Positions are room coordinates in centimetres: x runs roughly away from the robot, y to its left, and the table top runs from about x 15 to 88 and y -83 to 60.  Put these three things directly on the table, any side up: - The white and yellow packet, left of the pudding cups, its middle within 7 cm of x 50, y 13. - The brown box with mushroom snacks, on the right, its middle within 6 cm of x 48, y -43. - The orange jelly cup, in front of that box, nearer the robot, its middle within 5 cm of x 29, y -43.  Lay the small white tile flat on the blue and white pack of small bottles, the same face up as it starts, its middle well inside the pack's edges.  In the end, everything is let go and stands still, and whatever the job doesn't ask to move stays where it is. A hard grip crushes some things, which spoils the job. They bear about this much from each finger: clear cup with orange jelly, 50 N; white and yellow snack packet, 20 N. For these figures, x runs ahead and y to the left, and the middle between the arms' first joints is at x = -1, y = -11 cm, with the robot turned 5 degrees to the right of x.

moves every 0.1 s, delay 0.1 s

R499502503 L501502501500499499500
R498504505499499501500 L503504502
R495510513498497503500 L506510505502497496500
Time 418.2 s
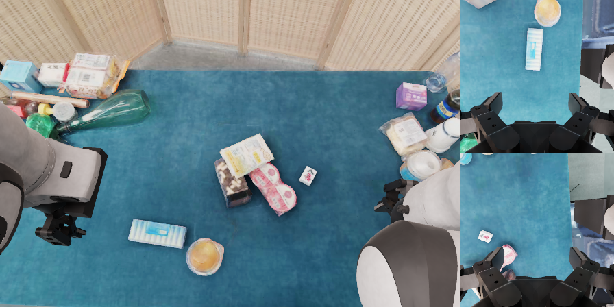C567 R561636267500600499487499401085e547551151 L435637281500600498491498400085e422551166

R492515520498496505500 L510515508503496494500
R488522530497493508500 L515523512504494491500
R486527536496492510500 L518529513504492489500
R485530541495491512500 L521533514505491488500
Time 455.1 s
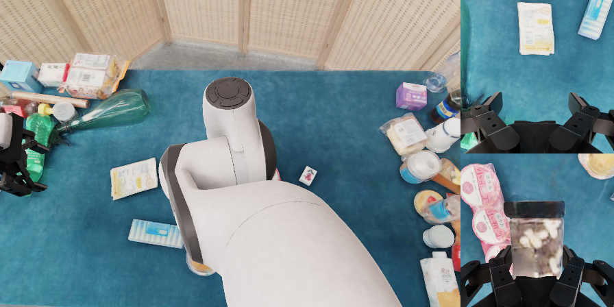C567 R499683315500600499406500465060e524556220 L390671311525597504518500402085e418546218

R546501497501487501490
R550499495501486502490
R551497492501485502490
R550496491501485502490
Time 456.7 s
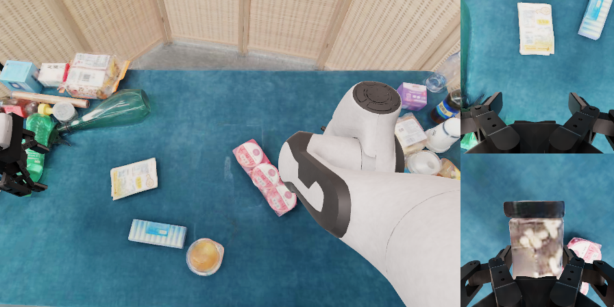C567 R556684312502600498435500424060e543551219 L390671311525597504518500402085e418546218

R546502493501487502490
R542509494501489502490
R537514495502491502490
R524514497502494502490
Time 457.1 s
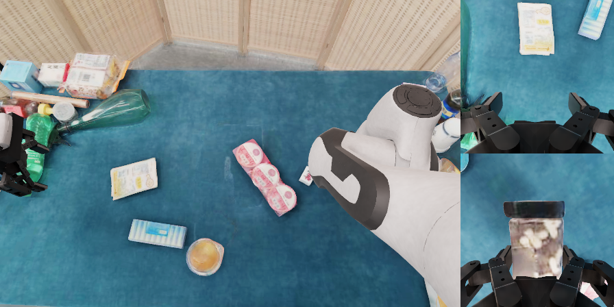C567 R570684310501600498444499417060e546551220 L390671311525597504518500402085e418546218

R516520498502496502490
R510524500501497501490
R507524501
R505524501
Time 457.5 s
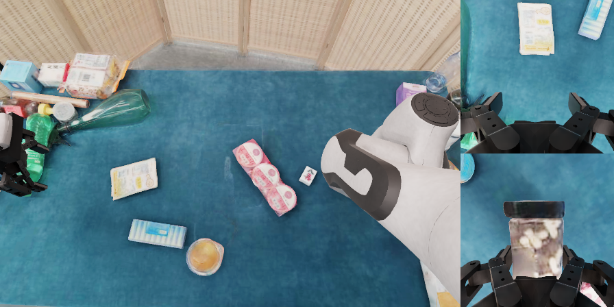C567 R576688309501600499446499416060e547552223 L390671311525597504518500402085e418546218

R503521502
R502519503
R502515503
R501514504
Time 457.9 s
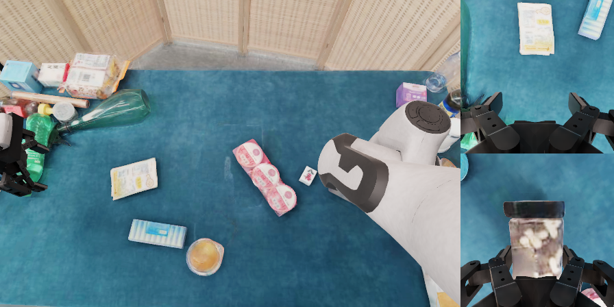C567 R577693308501600498447499415060e546554227 L390671311525597504518500402085e418546218

R501513504502499502490
R501512504502499502490
R502511504
R502510504
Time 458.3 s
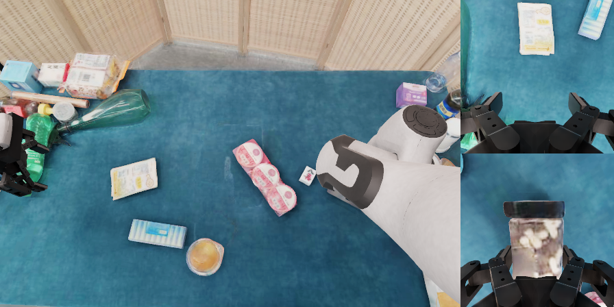C567 R577696308501600498447499415060e545555228 L390671311525597504518500402085e418546218

R501508505
R501507505
R501505505502499501525
R501504505502499501525
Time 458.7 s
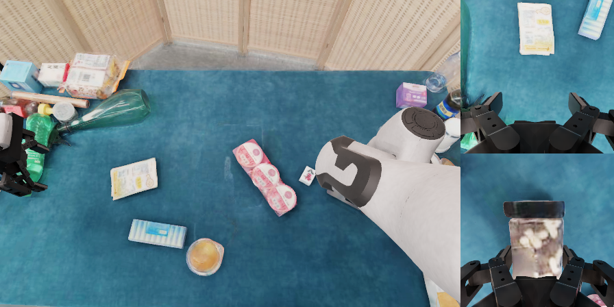C567 R577697308501600498447499415060e545556229 L390671311525597504518500402085e418546218

R501504505502499501525
R501505504502499501518
R501506501501499501509
R501506500
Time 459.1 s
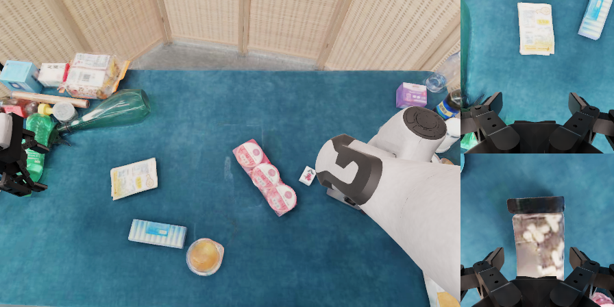C567 R577697309500600500447500415085e545556230 L390671311525597504518500402085e418546218

R501505499
R500503500
hold
hold
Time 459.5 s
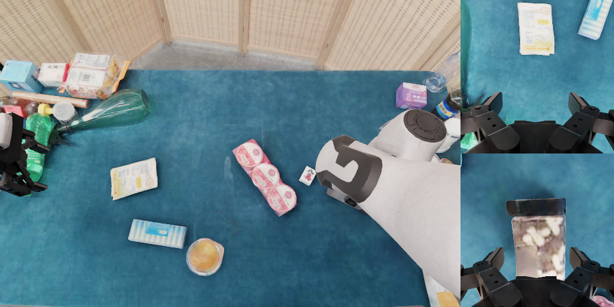C567 R578699309500600500448500415085e545557231 L390671311525597504518500402085e418546218

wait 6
R500496499
R500492499
R498484500
R497477500
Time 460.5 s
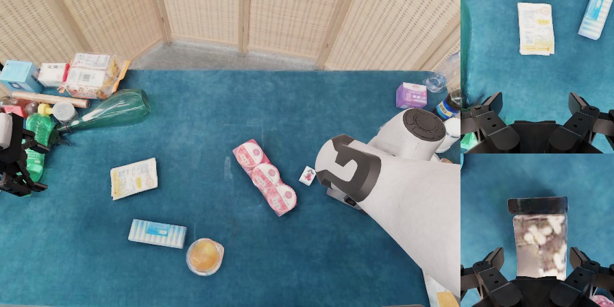C567 R577698310500600500448500415085e545557230 L390671311525597504518500402085e418546218

R489471500499500500481
R482468500498501500481
R470472502498501501485
R462478505498502501494
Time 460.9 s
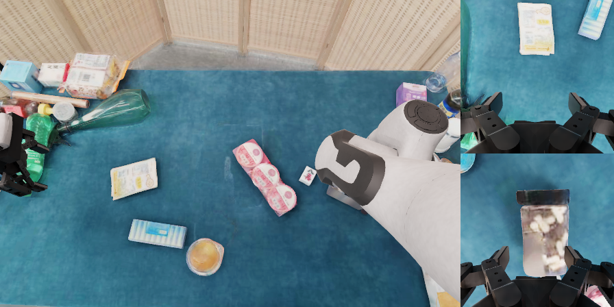C567 R575693313500600502449502414069e545555228 L390671311525597504518500402085e418546218

R458485506497502500500
R456490507497502499500
R458499507497502499500
R464505507497501499500
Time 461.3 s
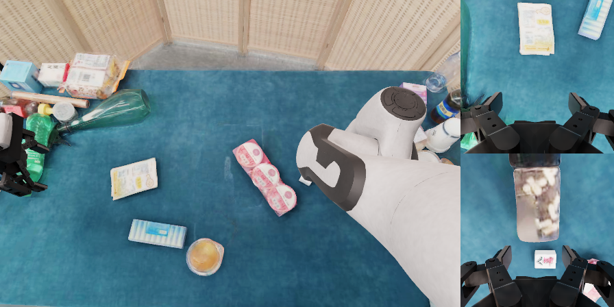C567 R563689317499600503449502414066e543554226 L390671311525597504518500402085e418546218

R476507504497502499500
R485512503497502499500
R490515502497503499500
R491515502497503499500
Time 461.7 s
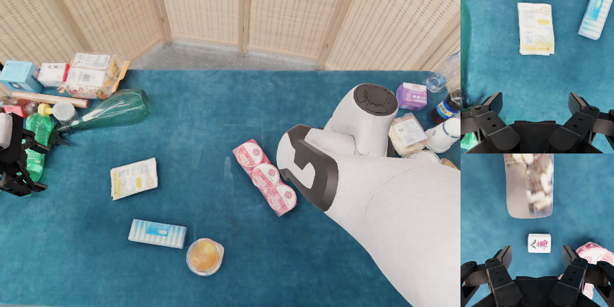C567 R554691319499600502450501414066e540555227 L390671311525597504518500402085e418546218

R491515503498503499500
R494510503
R495509503
R496508503
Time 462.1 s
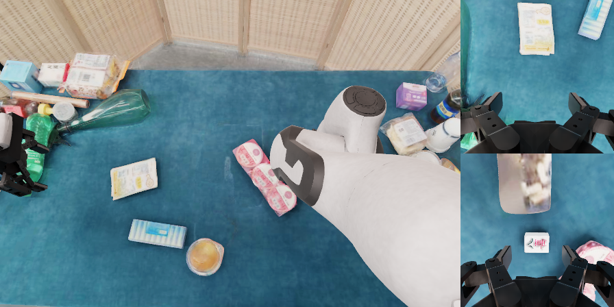C567 R552695319499600500449500414066e538557230 L390671311525597504518500402085e418546218

R496509503
R496510503
R497509503
R498507503
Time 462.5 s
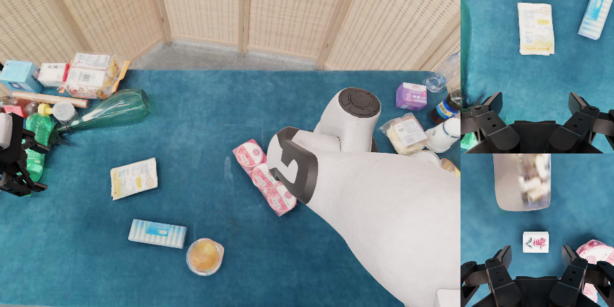C567 R551697319499600500449499414066e537558231 L390671311525597504518500402085e418546218

R499505503
R499503503
R500502502
R500501502
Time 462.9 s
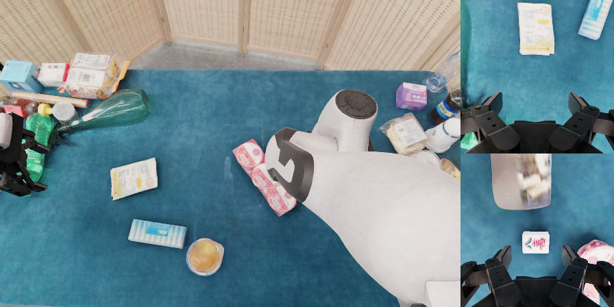C567 R551698319500600500449499414066e537559232 L390671311525597504518500402085e418546218

R500501502
hold
hold
hold
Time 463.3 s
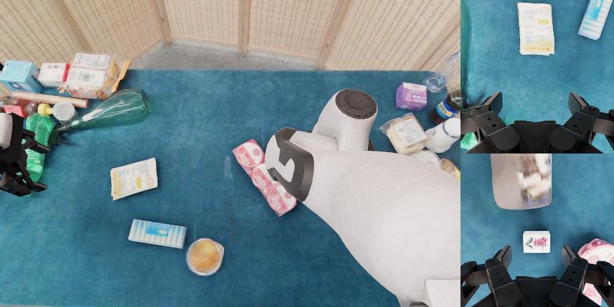C567 R551698320500600500448500415066e537559233 L390671311525597504518500402085e418546218

hold
hold
hold
hold
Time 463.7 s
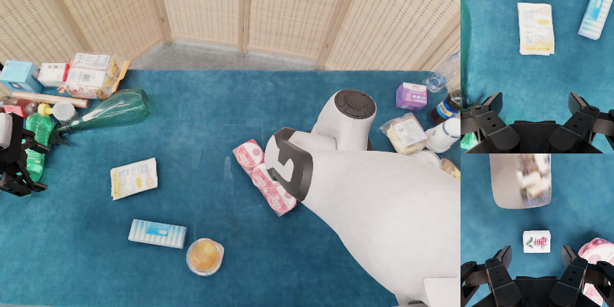C567 R551699320500600500447500415066e537560233 L390671311525597504518500402085e418546218

R500503500
R500506500
R500514500
R500521501
R500524501
R500525502
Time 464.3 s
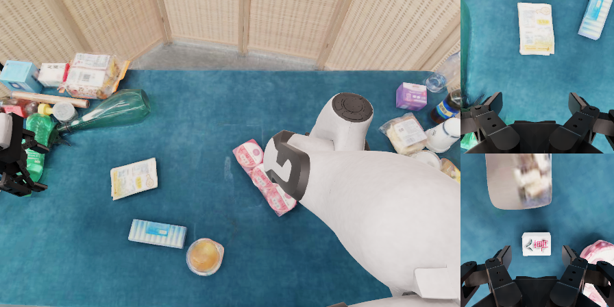C567 R551702320500600500447500415066e536561235 L390671311525597504518500402085e418546218

R500520502
R500515502
R500508503
R500503502500497501500
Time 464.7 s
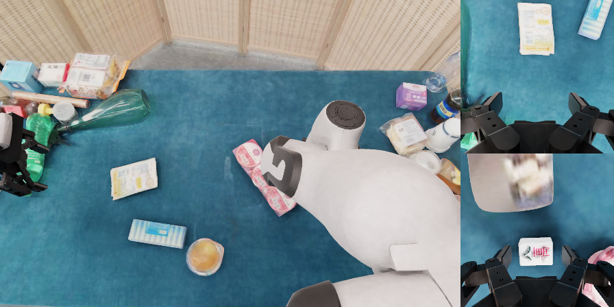C567 R551708320501600499446500416066e536564238 L390671311525597504518500402085e418546218

R500500502500497501500
R499499502501497501500
R499500501500497501500
R500500500500497501500
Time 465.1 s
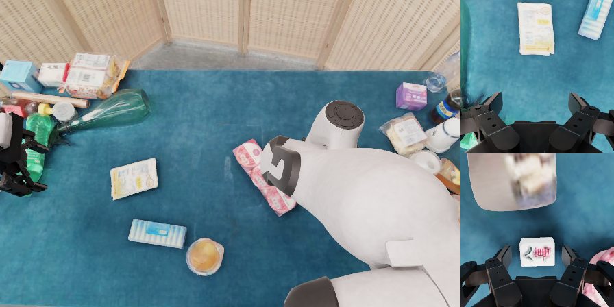C567 R551709320501600500446500416066e535565239 L390671311525597504518500402085e418546218

R500499500500498501460
R500498500500499501460
R500496500500499501460
R500495499500500500460
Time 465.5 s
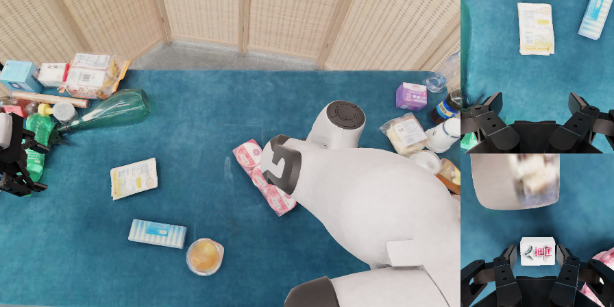C567 R551709320500600500448500415048e535565239 L390671311525597504518500402085e418546218

R500493499500500500460
R500492498500500500460
R500488498500500500460
R500483498500500500460
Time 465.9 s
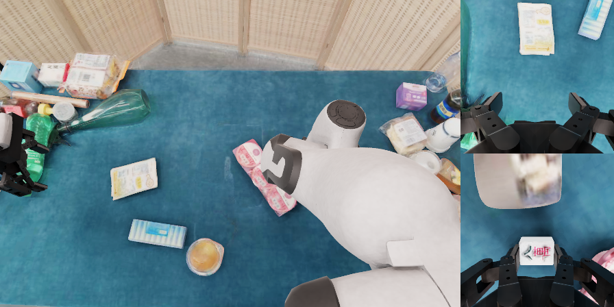C567 R551708321500600500448500415040e536565239 L390671311525597504518500402085e418546218

R500472497
R500461496
R501456494
R500454491
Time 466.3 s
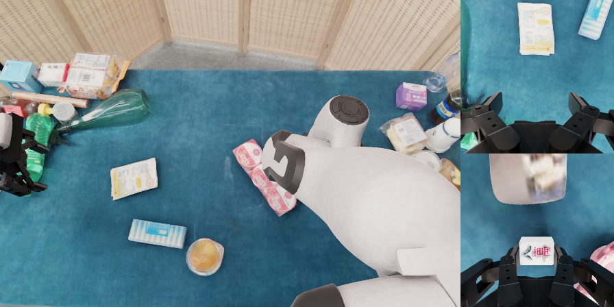C567 R551704323500600502449502414040e536563237 L390671311525597504518500402085e418546218

R499463488497502500490
R499473486497502500490
R500484485497502499490
R501491484497502499490
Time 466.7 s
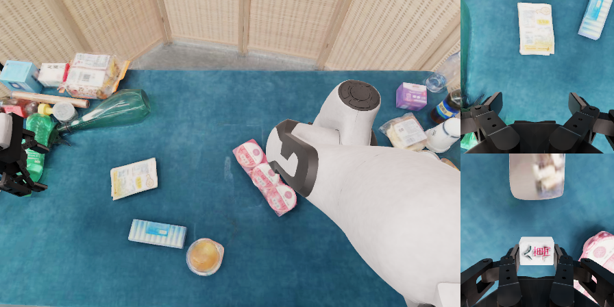C567 R550694324499600503450502414040e538559232 L390671311525597504518500402085e418546218

R501494484496503498490
R500494485497503498490
R500493486497503498490
R500493487497502499490
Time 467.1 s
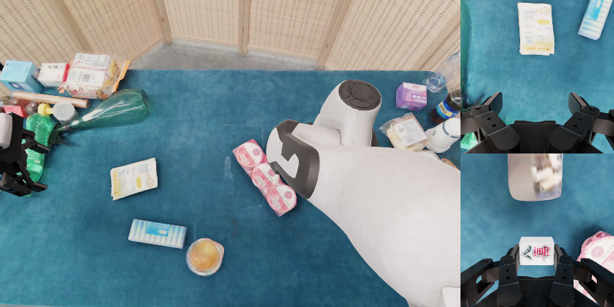C567 R551694323499600502449501414040e538558231 L390671311525597504518500402085e418546218

R500493488498502499490
R500494492
R501496495
R500498498
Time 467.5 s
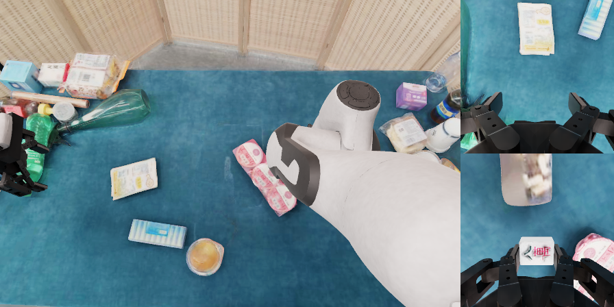C567 R550692320500600500448500415040e538557230 L390671311525597504518500402085e418546218

hold
R500502501
R500502502
R500502502
R500502502
R500502502
R500502502
R500502502
R500502502
R497502501
R494502500500499500490
R485502496500498500490
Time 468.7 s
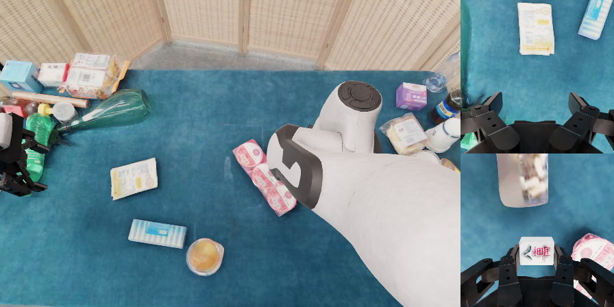C567 R550692320500600500448500415040e538556229 L390671311525597504518500402085e418546218

R478501492500497500490
R467501487500496500490
R460500483500496500490
R455499481501496501490
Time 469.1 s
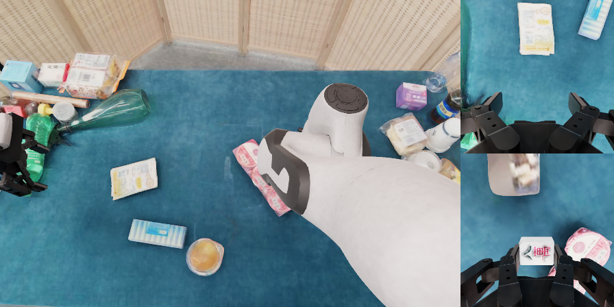C567 R544693318501600499451499413040e537556228 L390671311525597504518500402085e418546218

R454496480501496501490
R455495479502496501490
R456494480503495501490
R456494480503495502490
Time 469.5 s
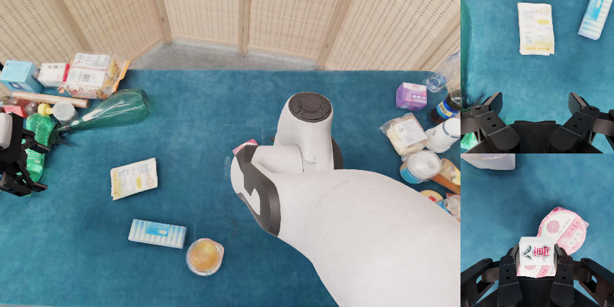C567 R530694313501600497455498411040e534555225 L390671311525597504518500402085e418546218

R456495480503495502490
R456495480503496502490
R456495480503496501490
R456495480503496501490
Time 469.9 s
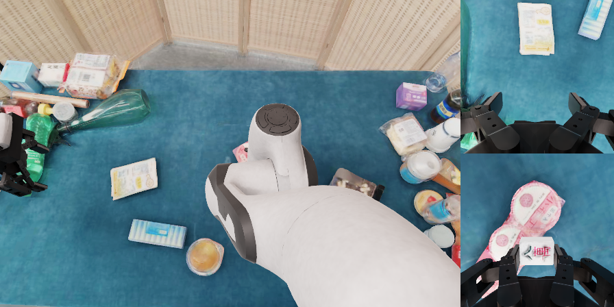C567 R516693307501600497460498408040e531554222 L390671311525597504518500402085e418546218

R456495481503495501490
R456496481503495502490
R457496481502496502490
R457496482502496502490
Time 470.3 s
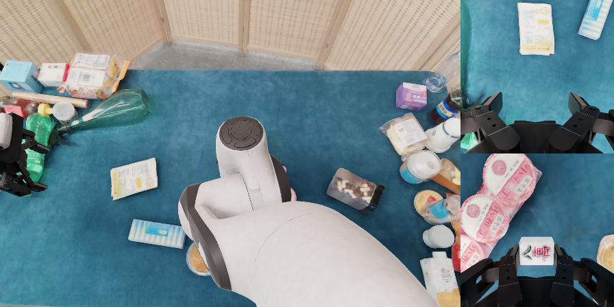C567 R502693302501600498465498406040e529554219 L390671311525597504518500402085e418546218

R457496482502496502490
R456495483502495502490
R455495484503495501490
R454495485503495501490
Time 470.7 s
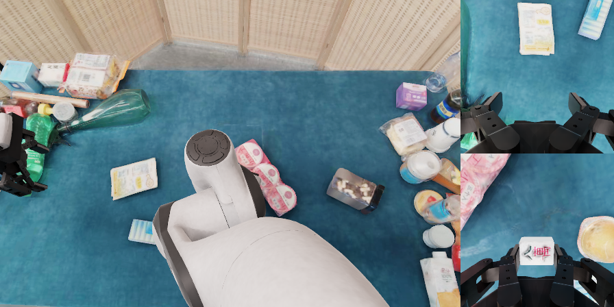C567 R489694295501600497470498405040e526554217 L390671311525597504518500402085e418546218

R454495486503496501490
R453496487502496502490
R454497488502496502490
R454499488501496501490
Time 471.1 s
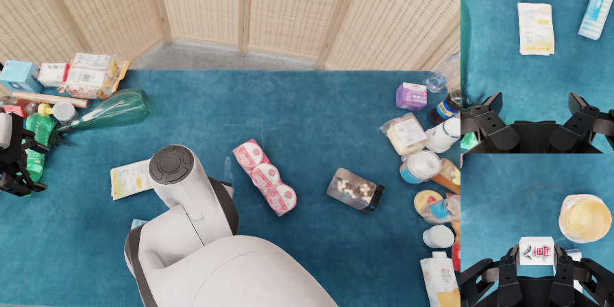C567 R476692289501600499475499403040e523554215 L390671311525597504518500402085e418546218

R454501489501496501490
R466502494501497500490
R469502495500497500490
R472502496
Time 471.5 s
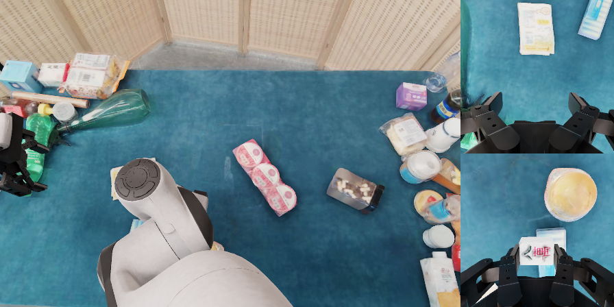C567 R464692285500600500480500402040e520555214 L390671311525597504518500402085e418546218

R473502495500498500490
R478501497
R480501497499498499490
R483501498
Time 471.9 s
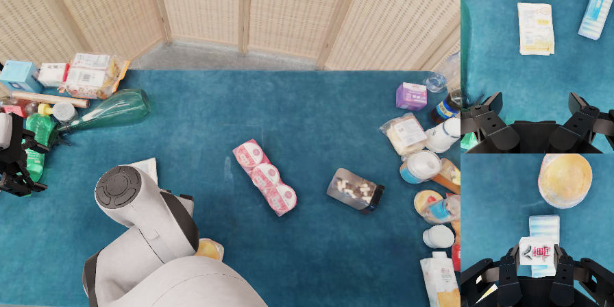C567 R457692283499600500482500402040e517556214 L390671311525597504518500402085e418546218

R484501498
R485501499500499499490
R486501498
R488501499
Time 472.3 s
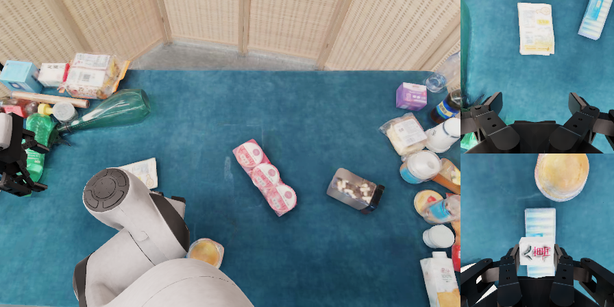C567 R453692281500600500484500401040e516557214 L390671311525597504518500402085e418546218

R489501499
R489501499499499500490
R489501499
R491501500
